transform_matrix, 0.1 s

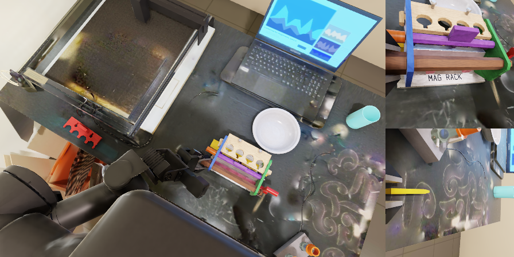R 141 -493 22, 85 14 -50, 16 -99 0, 25. L 284 40 93, 45 -47 -76, -86 0 -51, 31. Camera 166 16 899, 24 13 -96, 49 -87 0
right matrix: 0.497 0.158 0.853 0.141 0.081 -0.987 0.136 -0.493 0.864 0.001 -0.503 0.022; gripper: 0.025
left matrix: -0.239 -0.862 0.447 0.284 -0.881 -0.001 -0.473 0.040 0.408 -0.507 -0.759 0.093; gripper: 0.031

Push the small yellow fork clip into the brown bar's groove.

right matrix: 0.495 0.159 0.854 0.146 0.081 -0.987 0.137 -0.492 0.865 0.001 -0.501 0.020; gripper: 0.024
left gripper: 0.000
